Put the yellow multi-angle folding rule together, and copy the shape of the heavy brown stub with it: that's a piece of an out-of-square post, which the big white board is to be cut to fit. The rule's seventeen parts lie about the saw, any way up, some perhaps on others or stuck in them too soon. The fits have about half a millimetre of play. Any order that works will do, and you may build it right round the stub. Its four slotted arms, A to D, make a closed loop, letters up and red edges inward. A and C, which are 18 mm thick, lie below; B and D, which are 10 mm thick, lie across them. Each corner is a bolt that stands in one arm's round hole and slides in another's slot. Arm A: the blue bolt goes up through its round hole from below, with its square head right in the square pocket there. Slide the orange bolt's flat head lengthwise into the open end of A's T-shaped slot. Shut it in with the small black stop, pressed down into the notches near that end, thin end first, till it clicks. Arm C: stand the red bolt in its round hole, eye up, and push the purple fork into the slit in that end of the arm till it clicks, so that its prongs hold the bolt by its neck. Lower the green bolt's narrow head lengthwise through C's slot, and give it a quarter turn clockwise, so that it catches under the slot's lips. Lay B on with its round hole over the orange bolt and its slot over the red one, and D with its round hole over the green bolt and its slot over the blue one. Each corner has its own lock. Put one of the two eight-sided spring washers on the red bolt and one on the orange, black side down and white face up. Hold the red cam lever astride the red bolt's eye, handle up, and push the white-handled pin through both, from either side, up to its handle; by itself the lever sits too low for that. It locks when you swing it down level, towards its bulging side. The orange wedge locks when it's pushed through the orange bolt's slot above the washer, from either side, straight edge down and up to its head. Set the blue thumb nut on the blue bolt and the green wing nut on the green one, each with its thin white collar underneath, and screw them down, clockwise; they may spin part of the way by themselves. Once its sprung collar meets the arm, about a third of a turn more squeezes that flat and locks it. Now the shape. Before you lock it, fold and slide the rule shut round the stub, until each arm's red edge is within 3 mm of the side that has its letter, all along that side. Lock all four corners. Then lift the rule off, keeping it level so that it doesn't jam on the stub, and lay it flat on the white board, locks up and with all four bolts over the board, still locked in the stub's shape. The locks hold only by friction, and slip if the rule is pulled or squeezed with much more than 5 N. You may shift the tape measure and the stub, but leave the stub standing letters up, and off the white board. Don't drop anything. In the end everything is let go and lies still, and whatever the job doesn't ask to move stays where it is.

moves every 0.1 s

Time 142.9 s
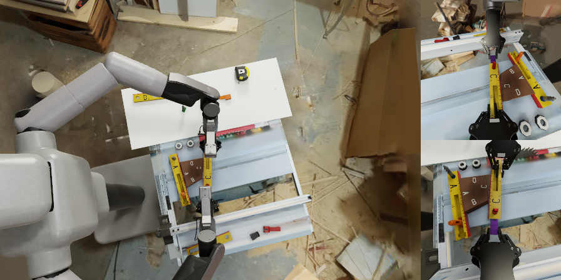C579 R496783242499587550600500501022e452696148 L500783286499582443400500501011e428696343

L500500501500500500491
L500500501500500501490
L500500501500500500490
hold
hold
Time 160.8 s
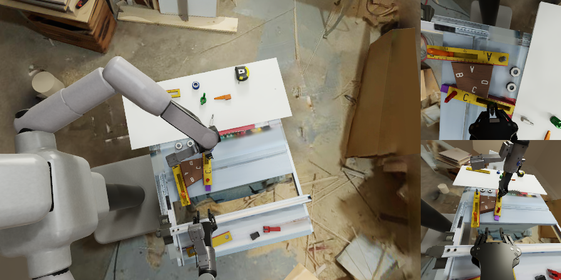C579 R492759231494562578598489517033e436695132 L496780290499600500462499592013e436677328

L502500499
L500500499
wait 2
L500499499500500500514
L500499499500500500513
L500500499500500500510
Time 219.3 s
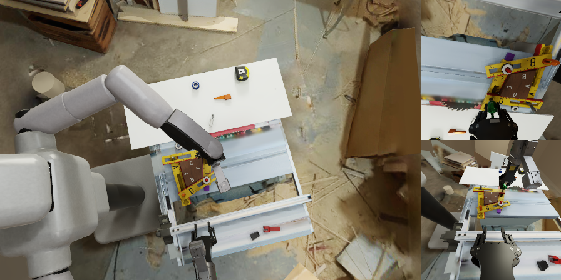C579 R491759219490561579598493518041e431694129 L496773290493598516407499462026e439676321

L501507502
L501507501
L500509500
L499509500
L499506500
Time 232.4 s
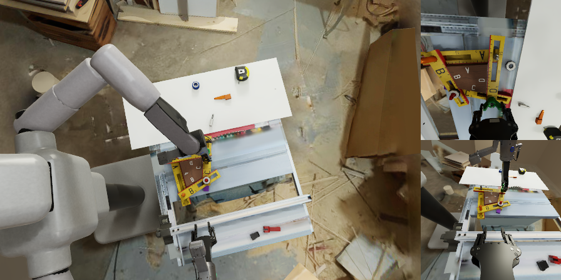C579 R491759219490561579598493518041e431694129 L496773290518598505478499598052e431669334

L498500500500522500500e496507510
L499500500500521500500e496509511
L498500499499521501500
L498500499499522501500
L499500499499522501500
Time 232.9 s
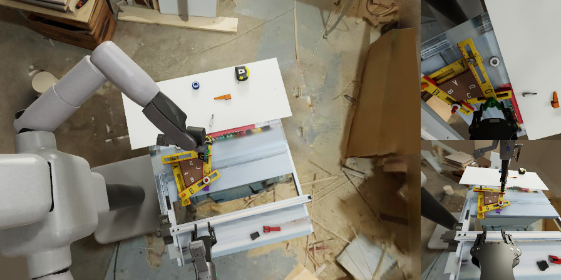C579 R491759219490561579598493518041e431694129 L496773290518598497519499598052e430672337

L499500499500522500500
L499500499500521500500
L499500499499521501500
L499500499499522501500
L499500499499522501500
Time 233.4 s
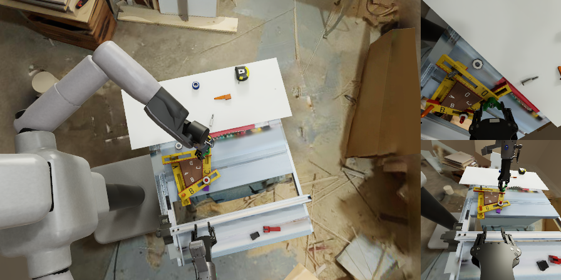C579 R491759219490561579598493518041e431694129 L496773290516598490558499581052e430675339

L499500499500521501500e502490493
L499500500500521500500e503485489
L499500500501522500500
L499500501501522500500
L499500501500519500500
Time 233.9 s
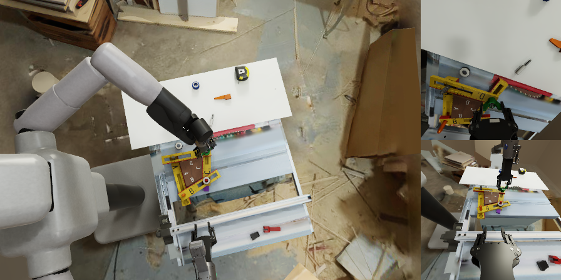C579 R491759219490561579598493518041e431694129 L496774290510598485585499553052e431670335

L499500501500516500500
L500500501500512500500e501504500
L500500500500509501500e501507502
L500500498499504501500
hold
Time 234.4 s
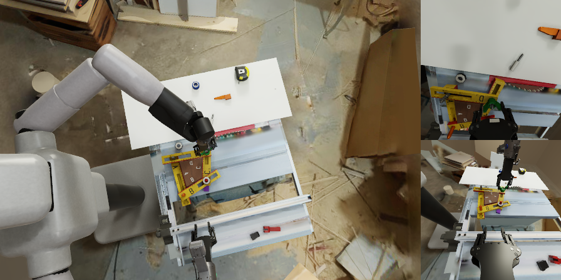C579 R491759219490561579598493518041e431694129 L495774290507598483593500538053e431671334

hold
hold
hold
L500500499500500499514
L500500499500500499512
L499499500500500500508
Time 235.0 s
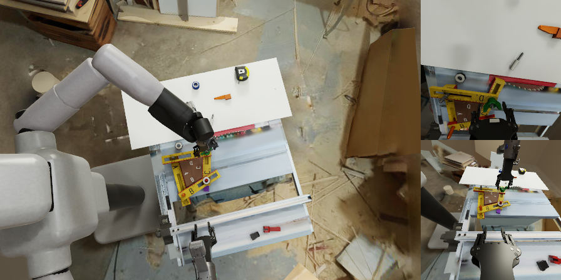C579 R491759219490561579598493518041e431694129 L496774290508598483593499538063e431671334

hold
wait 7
R500491501502492489500 L500494500
R500482502503484477500 L499488501
R501475504504482473500 L500484502
R502473506504483473500 L500484501
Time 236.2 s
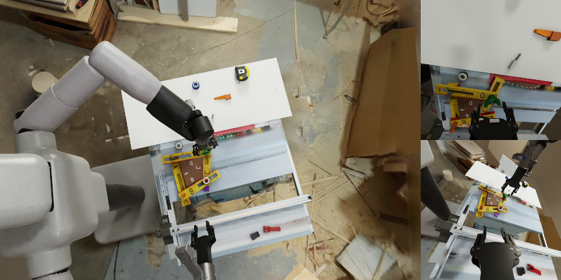C579 R491752220492561579586464537041e430693128 L495769290507598483593500538064e429668336

R502473508504483473500 L498475517499499500500e486492515
R501472510504483473500 L495466533498499499500e477489525
R501471512504483473500 L495471549498497498500
R501470513504483473500 L493481554
R501470514503482473500 L490492561499498499500
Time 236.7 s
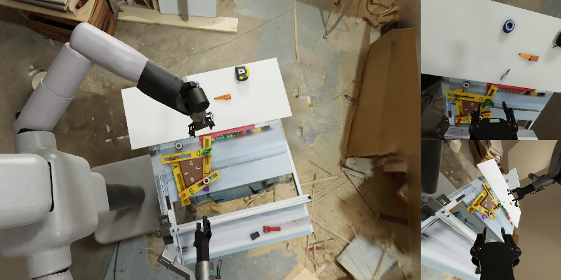C579 R491739225496560580543429555041e429692128 L492757310508598481592500539064e419664346

R501470514503482473500 L491495561e472508529
R501470516504482473500 L490499562499498500500e474513526
R500470517504482473500 L492500558497497499500
R499471518504482473500e507507505 L491504560498497499500
R499471518504482474500e509509506 L490508562
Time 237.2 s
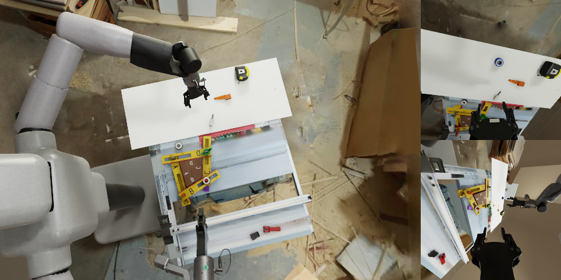C579 R492725233499557582484419556041e432692130 L487757341510597479591500541064e408668357

R498476517504482475500 L491512561499498500500
R499477517503482474500 L490517561
R499478516504482474500 L491529554499497500500
R498479517504482475500 L492539545498496499500
R497483516504482475500 L495535524
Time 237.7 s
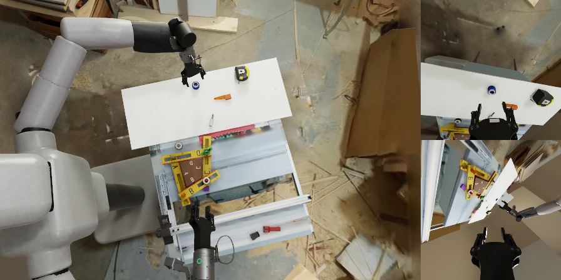C579 R493714240499554584432438539041e437697134 L484769366512596477590500544064e406676360

R497482516504482474500 L497526509
R497485514504481474500 L501512499
R497487513504481473500e506491503 L501504499
R498491510504482473500e503489501
R499494506503482473500
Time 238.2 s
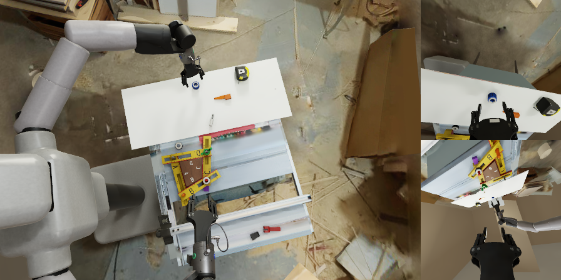C579 R492709246496550587403478508041e441697136 L483774367511597476589500545064e407679360

R499497504503482474500
R500500504503483474500
R500501502502490485500
R499501501500497497500
hold
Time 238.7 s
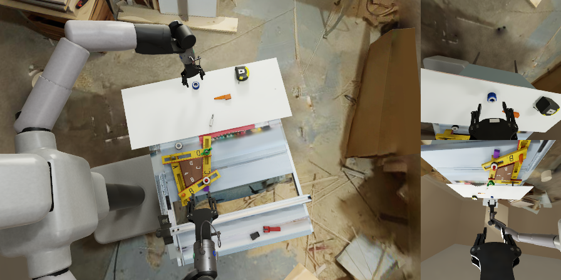C579 R492709247493549587401506489041e441697137 L484774367512596476590500545064e407679360

hold
hold
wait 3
L500502500501501500480
L501503499501501500480
L500504499500501501487
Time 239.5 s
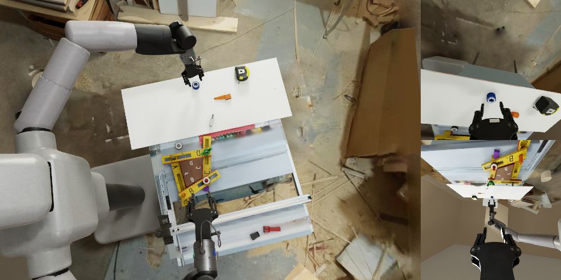C579 R492709247493549587401506489041e441697137 L484774366512597477590499544046e408679360

L500505499
L500505500
L500504499500501500500
L500507499
L500510499
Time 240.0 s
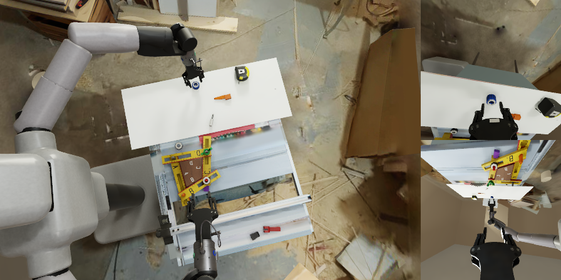C579 R492709247493549587401506489041e441697137 L485777366511597477590500543045e409681359

L500511499
L500509499
L500507499
L500507499
L500507499
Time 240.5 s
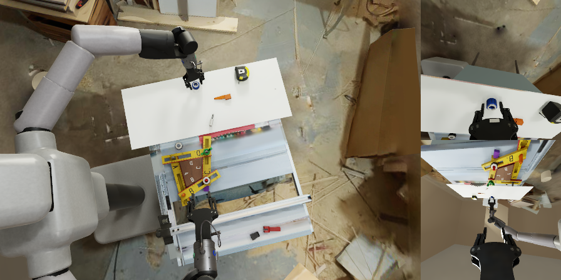C579 R492709247493549587401506489041e441697137 L485781366511597477590500543045e410683359

L500507499
L500504499
hold
hold
hold
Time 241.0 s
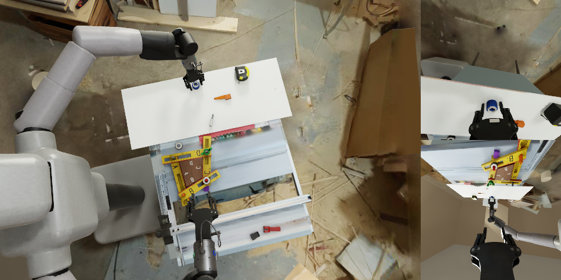C579 R492709247493549587401506489041e441697137 L485783365511597477590500543045e411684359

L500500500500500500460
L500500500500500500460
L500500500500500500468
L500500500500500500469
L500500500500500500469
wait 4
L500496500
L500492500
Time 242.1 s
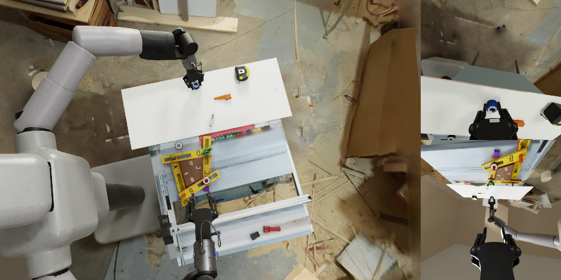C579 R492709247493549587401506489041e441697137 L485782365511597477590500543032e411683359

L499490500
L499490501
L499473487499493503490
L500456473497485505490
L504450458494486504490
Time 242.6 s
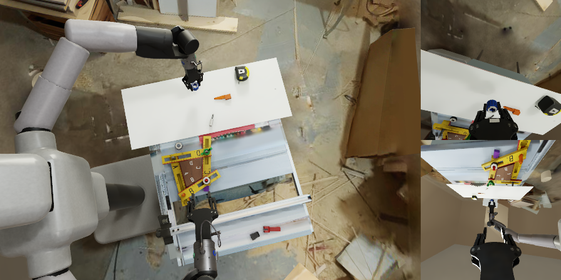C579 R492709247493549587401506489041e441697137 L485769358510596475583506555032e408677360

L504454452492488504490
L503459447490489504490e493491502
L503462446488490504490e494495502
L503464444484490504490
L503465445483489504490
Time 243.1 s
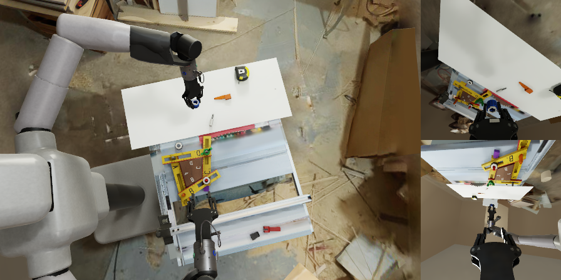C579 R492709247493549587401506489041e441696137 L486750330509589456569527568032e405673360

Re498495498 L503467444480489505490
Re498494498 L502468444478490505490
R501499499 L502471446475490506490
R501498499 L501472446473490507490
L501477451472491508490
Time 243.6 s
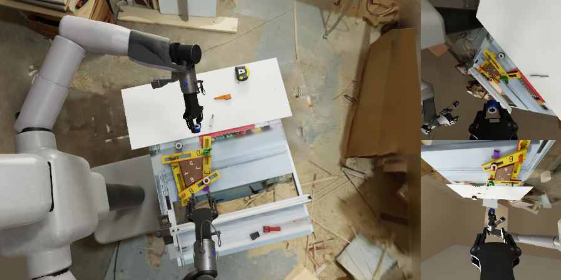C579 R492709247493549587401506489041e441695136 L488732301512562423551563559032e405677361

L501479454471492508490
L501484460471492509490
L500486462471493509490
L500489467471494509490e503520500
L500490470470495509490
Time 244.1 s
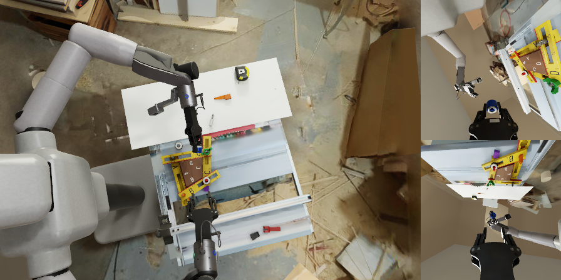C579 R492709247493549587401506489041e441695136 L489722283517521404534590526032e405687362

L500494473471495509490
L499496475471496509490
L499496478470497509490
L500498480469498510490
L501500485470498510490
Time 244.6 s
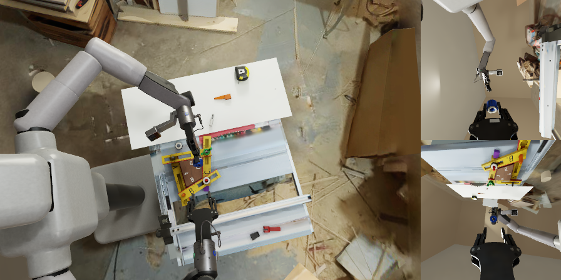C579 R492708247493549587401506489041e441695136 L490717271526466410517594470032e410702358

L502502488470498510490e505546483
L501502491483499506490e500534489
L500501493494500503490
L501496499
hold
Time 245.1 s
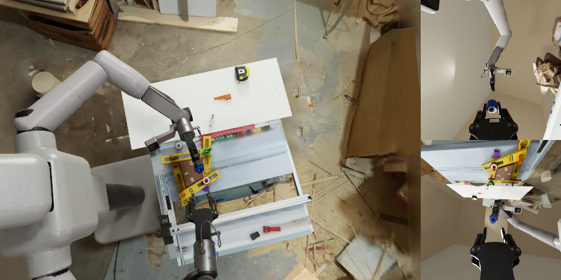C579 R492708247493549587401506489041e442695137 L491717267531451419511587452032e411713354

hold
hold
R496508523
R492515546
R487517542
R491513526
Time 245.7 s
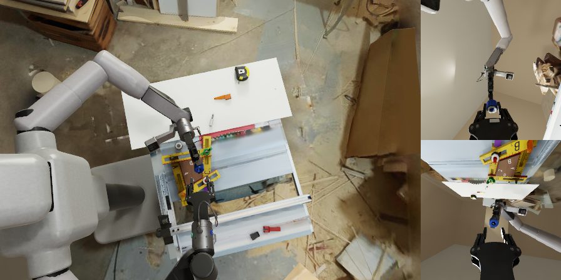C579 R491712260494549587401507489041e446697141 L491717267531451419511587451032e411713354

R497508511
R497505504
R499503500
R499502500
R499502500
R499502501
R499502501
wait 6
R500503504
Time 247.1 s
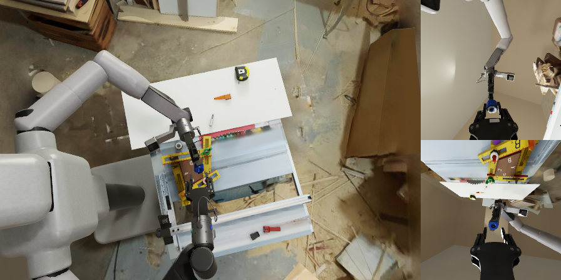C579 R490714262493549587401506489041e448698143 L491717267531451419511587451032e411713354

R500506508
R499507510
R499506510
R499505508
R500504507
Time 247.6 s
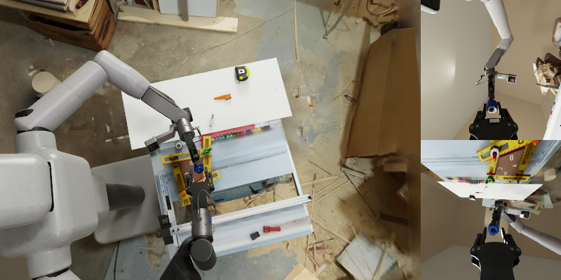C579 R490717267493549587401506489041e450699145 L491717267531451419511587451032e411713354

R500504506
R500502503
R500503503
R500503504
R500504506
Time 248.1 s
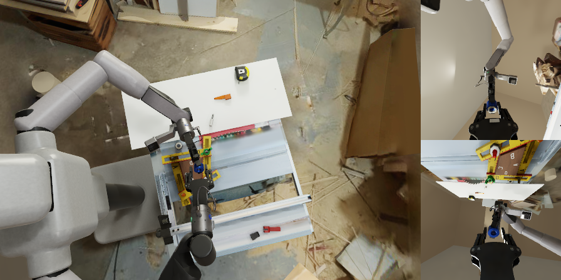C579 R490718269493549587401506489041e451700147 L491717267531451419511587451032e411713354

R500502503
hold
hold
hold
hold
R501500500500500500460
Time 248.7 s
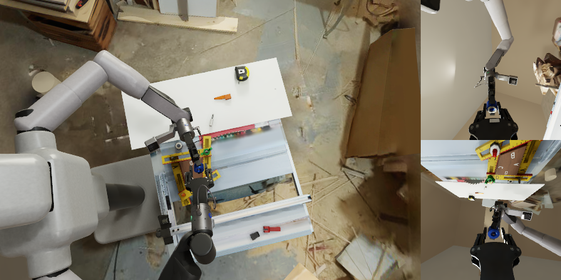C579 R490719270493549587401506489037e451700147 L491717267531451419511587451032e411713354

R501500500500500500460
R500500500500500500469
R500500500500500500469
R500500500500500500469
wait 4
L500500500500500500514
L500500500500500500511
L500500500500500500509
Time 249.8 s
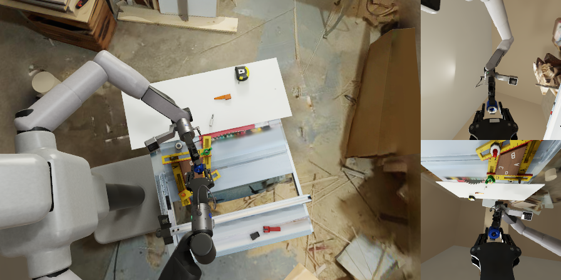C579 R490719270493549587401506489032e451700147 L491717267531451419510587451041e411713354

hold
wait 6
L499502503
L498504506
L497507510
L496509511
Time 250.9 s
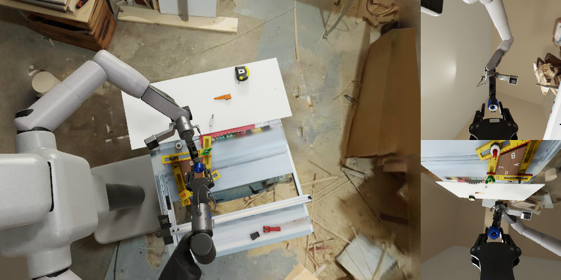C579 R490719270493549587401506489032e451700147 L490718270530450419511586451041e410713355

L496510512e489511502
L495510512e488513502
R500497495 L499509517504499509500
R500494489 L501509519509499517500
R495493488488502499490 L507515527512499522500
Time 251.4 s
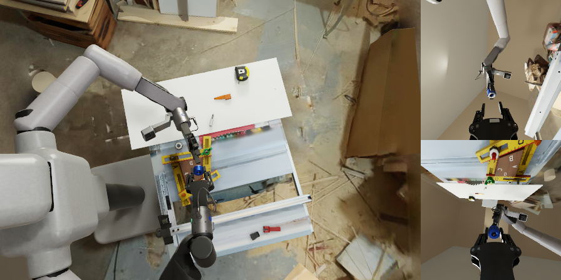C579 R489719267494553585401504490032e451699147 L490723278539463415496591459041e403711359

R489492491476503499490 L513524532514500526500
R476504507473502498490 L521534537515500527500
R469521518474502497490 L526538539515499525500
R462535523476500498490 L529543538515499525500
R464538525479500499490e518462544 L529544535515500525500e525488490
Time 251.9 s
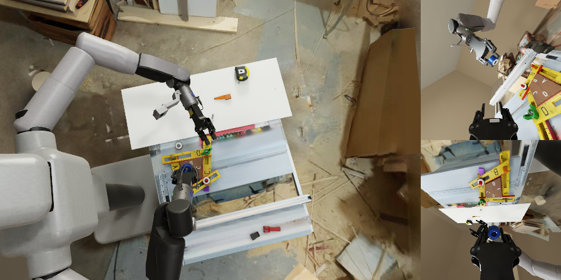C579 R477729271497584554400500495032e460688163 L502742296547507412452586481041e405699361

R465542525481500500490e513446547 L529544531515500525500e530491485
R473546520478501497490e509445558 L528544529515500527500
R476548519477501497490 L520538521516500527500
R477548519478501497490 L514532515517500527500
R482549515477501498490 L506517507510500515500e513501489
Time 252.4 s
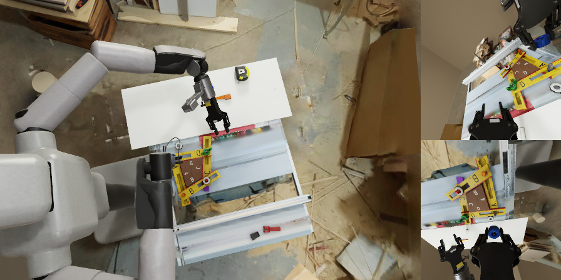C579 R462754281497598519400498499032e464670192 L513761306534549420418557500041e419695353

R486550512475502498490 L503504502503500503500e502505498
R497535507485501497490e480482562
R501520504495499497490e487489528
R505507500
R501502500
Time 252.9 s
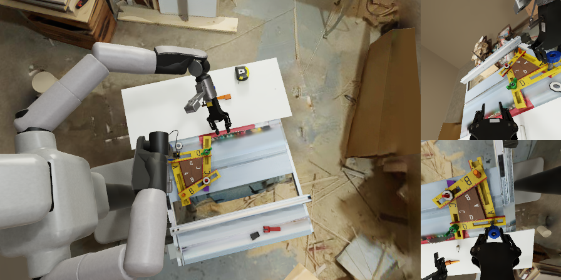C579 R460767283499600501400499500032e459664214 L513761307533550420417556501041e419696352

hold
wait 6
R501502500
R502505500499501500490
R503505500e494495509
R501504500e494494508
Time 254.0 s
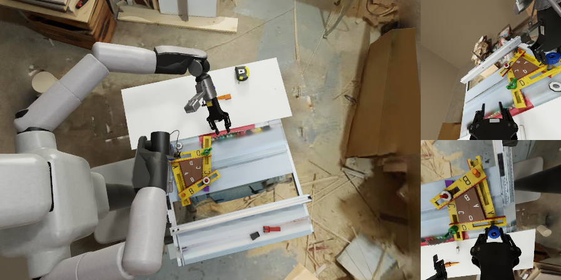C579 R460768284498600501400498501032e458664215 L513761307533550420417556500041e419696352

R503500500
hold
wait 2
R501502500
R501503500499500500490
R500508500
